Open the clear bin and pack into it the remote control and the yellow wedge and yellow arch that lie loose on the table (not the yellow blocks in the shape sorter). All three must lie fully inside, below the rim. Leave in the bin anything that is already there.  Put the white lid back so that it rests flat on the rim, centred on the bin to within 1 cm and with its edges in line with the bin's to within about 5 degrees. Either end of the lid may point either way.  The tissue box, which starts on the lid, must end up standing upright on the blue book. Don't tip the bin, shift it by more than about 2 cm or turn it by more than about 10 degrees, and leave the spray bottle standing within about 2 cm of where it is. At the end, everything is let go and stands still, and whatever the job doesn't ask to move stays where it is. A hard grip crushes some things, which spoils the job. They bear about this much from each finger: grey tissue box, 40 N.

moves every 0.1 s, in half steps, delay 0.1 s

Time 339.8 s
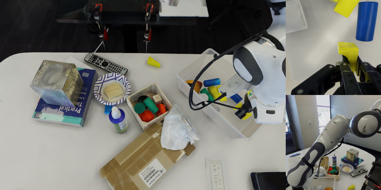C564 R598670313516598512579480558015e530537382

R495520484
R497512485
R501504489
R502498492
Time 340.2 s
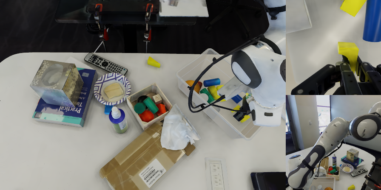C564 R597673311514598511579482559015e530540382

R502496496
R500496500
R498498504
R498498504
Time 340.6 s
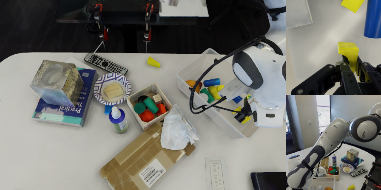C564 R598672310514598510579483559015e531541382

R498500504
R498500504
R498498504
R498498504
R498498504
R498498504
R496498503500500500531
R496498503500500500531
R498498504500500500530
R498498504500500500521
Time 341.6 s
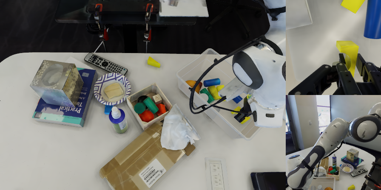C564 R598672310514598511579483559030e531541382

R497498501500500500512
hold
R498496499
R500496500
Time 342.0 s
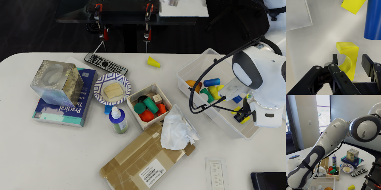C564 R598673311514598511579483559046e531541382

R500496500
hold
hold
hold
hold
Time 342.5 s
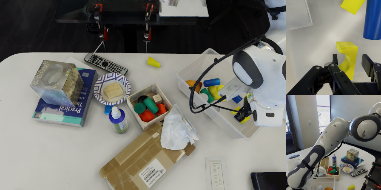C564 R598672311514598511579483559046e530540382

R490458497
R480416496
R457390513502500501500
R433380534504498502500
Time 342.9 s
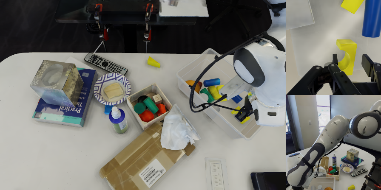C564 R596665309514599510579483559046e529533382

R421398552506496506500
R418420567508494507500
R420440570507490508500
R425450570506488510500
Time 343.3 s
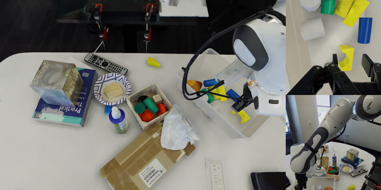C564 R586653314511599513580484558046e525517384

R427456567508486511500
R429458563507486513500
R427458562508486514500
R427458562510486515500
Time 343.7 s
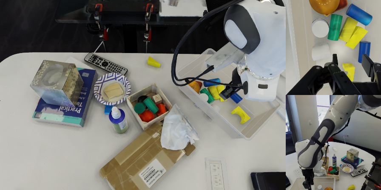C564 R575647323504599516579487560046e522505387

R428458561510486515500
R429460559510486515500
R429464559510484515500
R430466560510484515500
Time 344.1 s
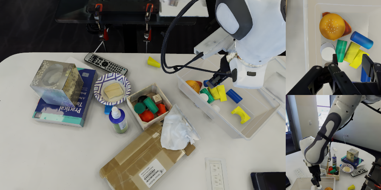C564 R563643332495598521578491562046e519497392

R431470558508484514500
R432472556508486514500
R433474555508486514500
R433476555508486514500
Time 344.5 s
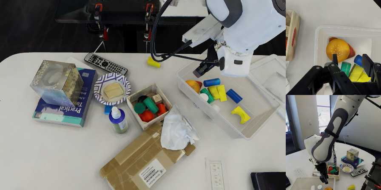C564 R551640342486596525576494565046e517491396

R434480553508486514500
R434484553508488514500
R435492551507488513500
R436500549506490510500
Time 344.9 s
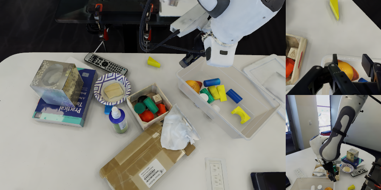C564 R540638351477593528573497568046e515486399

R440510547504492509500
R443518542502492505500
R447530537500492504500
R452540533499494502500
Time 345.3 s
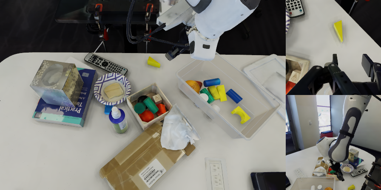C564 R528641361471590531572499570046e514484401

R459550530
R461558524
R470566518
R477568508
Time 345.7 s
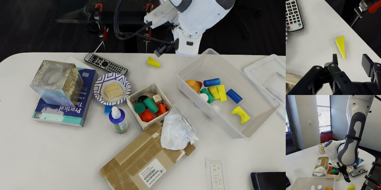C564 R519647369470590531571499570046e514485400

R485566499
R495550488
R501544482
R503540479
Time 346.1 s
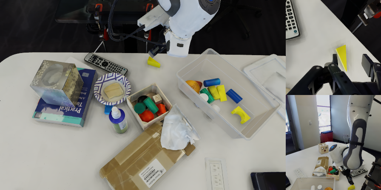C564 R515654374470590532571499571046e515488397

R503540479
R503538479
R502538480
R503536479
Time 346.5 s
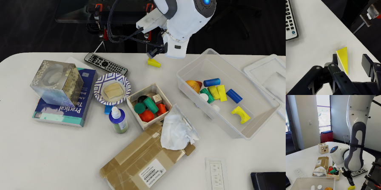C564 R514657375470590531571499571046e516490396

R503536479
R503536479
R505530478
R507526474
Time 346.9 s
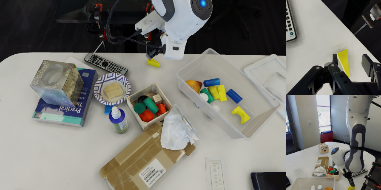C564 R513660376470590531570499571046e516492394

R510520474
R511518472
R511518472
R511518472
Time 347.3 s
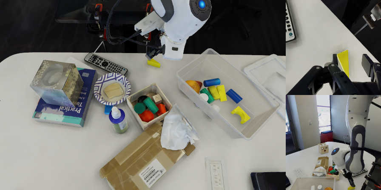C564 R513660376470590531570499571046e517493394

R508516473
R507514479
R505510487
R503506495
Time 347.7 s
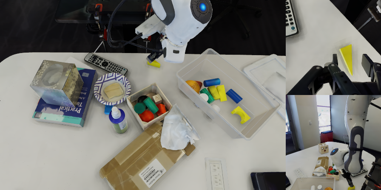C564 R514662373470591530570500572046e517494393

hold
R503498504
R503496504
R503496504
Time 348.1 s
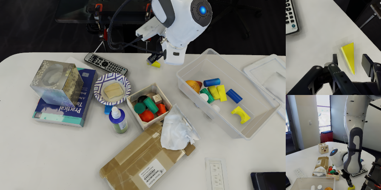C564 R514663372470591530570500572046e517495392

R503496504
R501496503
R499496502
R499496502
R499496502
R499496502
R493512508499500502508
R488526514499500502508
R486536517499500502506
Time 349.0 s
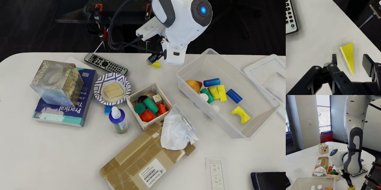C564 R514663373470591530570500571052e517496392

R487534516
R486536513
R486534508
R487532507
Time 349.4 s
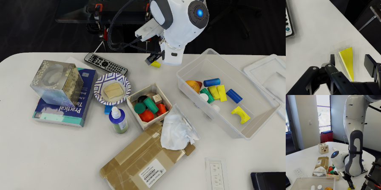C564 R513667375470590531570499571054e518498390

R486530504
R486528501
R486528501
R486528501
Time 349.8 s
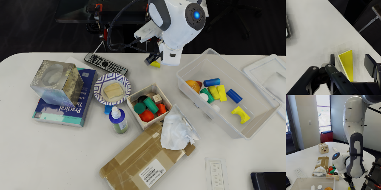C564 R512669377470590531570499571054e519500389

R488524498
R489518496
R490514492
R491512491
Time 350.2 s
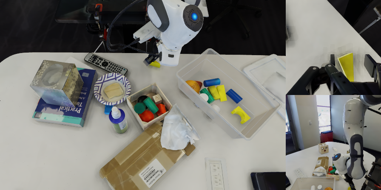C564 R511671378470590531570499571054e519502388

R491512491
R491512491
R493510492
R496508495
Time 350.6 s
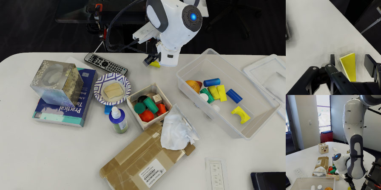C564 R511672377470590530570500571054e519502388

R499506497
hold
hold
hold
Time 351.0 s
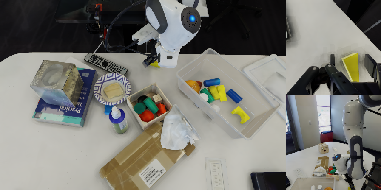C564 R510673377470591530570500571054e520503387

hold
hold
hold
hold
R500498500502500501460
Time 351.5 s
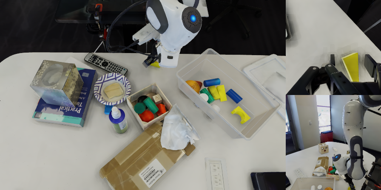C564 R510673377469591529570501572054e520504388

R502498501503500499460
R502498501503500499460
R501498503503500499460
R501498503503500499469
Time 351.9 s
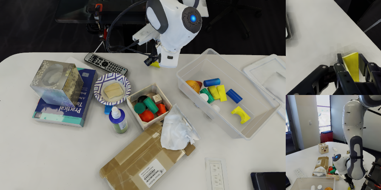C564 R510673376469591529570501572027e520504388

R501498503503500499478
R501498503503500499478
R501498503503500499478
hold
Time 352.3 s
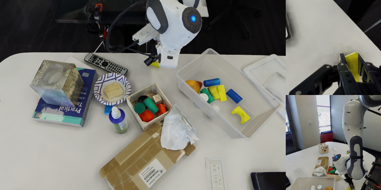C564 R510673377469590530570501572022e520504388

hold
hold
hold
R514458487
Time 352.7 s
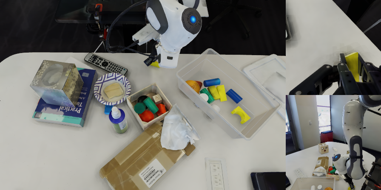C564 R510673377469590530570500571022e519503388

R528418474
R539380462
R545356456
R547348455
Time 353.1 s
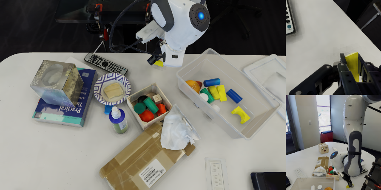C564 R514664373469590531570500572022e518497391

R547350460
R554366456496502498490
R561380451
R565410449495502497490
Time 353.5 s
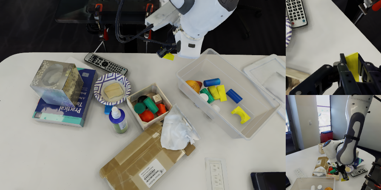C564 R521643365469590530570500572022e513484401

R567436448494502499490
R570466447494502499490
R574484445491504500490
R576500441489506499490
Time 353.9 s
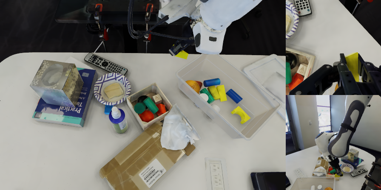C564 R531632356471592527569501572022e512480405

R577514439488508500490
R578524438487508502490
R580530437487508502490
R581532435487508502490
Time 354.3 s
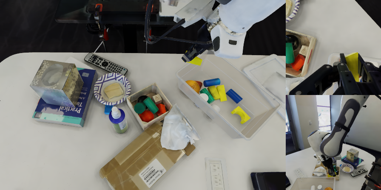C564 R542631346473594521570504571022e516484403

R581534435486508501490
R580534434486508501490
R579536432486508501490
R579538432485508503490
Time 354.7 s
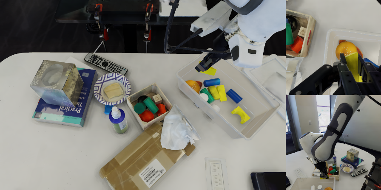C564 R552633338474595517572507570022e520489400

R577542431485506503490
R577544431485506503490
R575546430484506505490
R574548429482506504490
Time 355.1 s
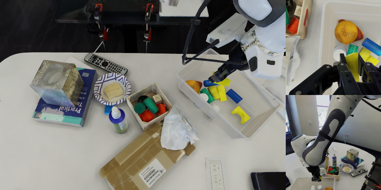C564 R562637329476596512573510568022e525496396

R572550428481504506490
R569554428483504506490
R569556428483504506490
R566564429485504506490
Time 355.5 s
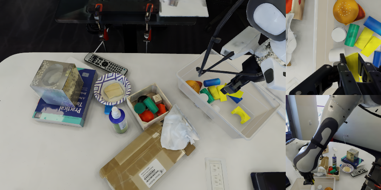C564 R572642320477597506574513566022e530506393

R564570430485502506490
R556580435487502507490
R550590438489502508490
R534594450490502506490
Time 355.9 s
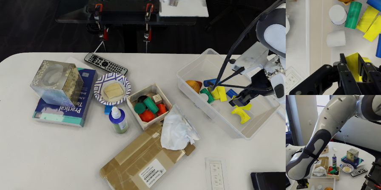C564 R581651311477597503575515565022e535520389

R524592461490502506490
R514582471493502505490
R511558481493500505490
R509546484493500505490
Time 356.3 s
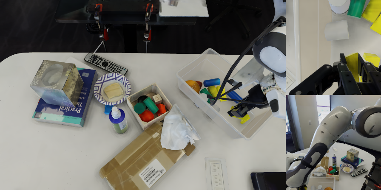C564 R582661308477597502575516564022e536532387

R506538489493500505490
R505534491494500503490
R501534494494500503490
R501532494494500503490
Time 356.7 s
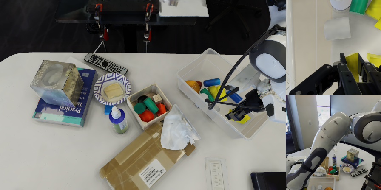C564 R582665307476597502575517564022e536537386

R503532495494500503490
R503532495494500503490
R505532496494500503490
R506528494494500503490
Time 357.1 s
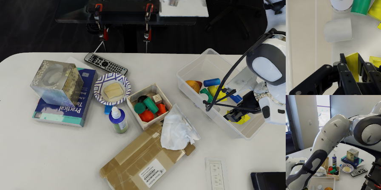C564 R581668307476597503575517564022e536539386

R507522495492500502490
R507516495492500502490
R507514495492500502490
R508512493492500502490
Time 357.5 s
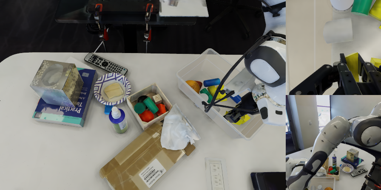C564 R581670307476597503575517564022e536541386

R508512493492500502490
R507512495492500502490
R506510497494500503490
R505506498
R504502497
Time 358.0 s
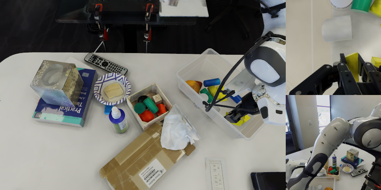C564 R581671306475597500575520563022e537542387

hold
R496498498
R496498500
hold
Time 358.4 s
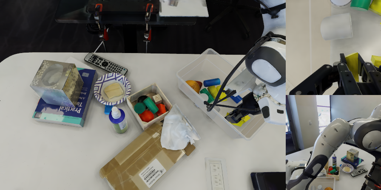C564 R582671306474597499575521563022e538543387

hold
hold
R498500504503500499515
R498500504503500499515
R498500504503500499515
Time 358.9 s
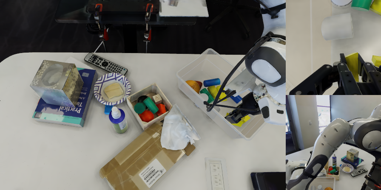C564 R582671306474597499575521563026e538543387

R500500504503500499507
R502500505
R502500505
R502500505
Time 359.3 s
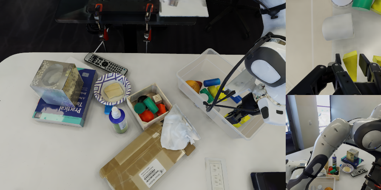C564 R581671306474597499575521563037e537543387

hold
hold
hold
hold
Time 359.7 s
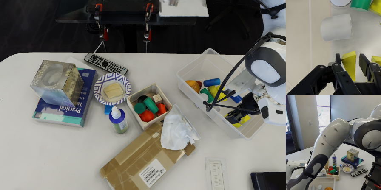C564 R582671306475597499575520563037e537542387

R508456502
R517414502
R503378515
R484356533
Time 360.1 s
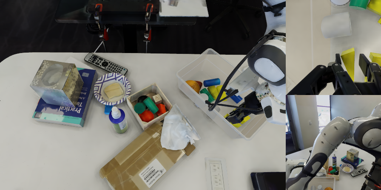C564 R583667305475597499575520563037e537539387

R451368555504496502500
R425386573505496503500
R413414580505494503500
R407434577505494503500
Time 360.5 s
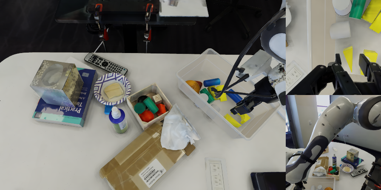C564 R580650309475597501575519564037e536522389

R405450573504494502500
R405456569504494500500
R405460564504494500500
R404462562504492500500
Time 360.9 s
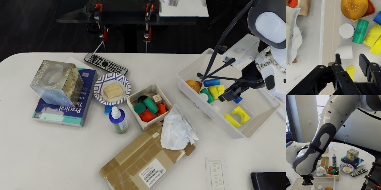C564 R569644318473596504573518566037e531507392

R406464558504492500500
R406468558504492500500
R407470556504490500500
R408472555506490501500
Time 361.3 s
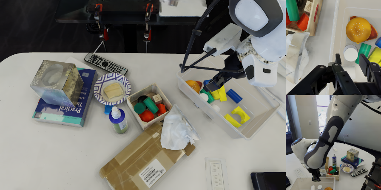C564 R556640326471595508570516570037e526498395

R409474553506490501500
R410476551506488501500
R411480549506488501500
R409482548506488501500
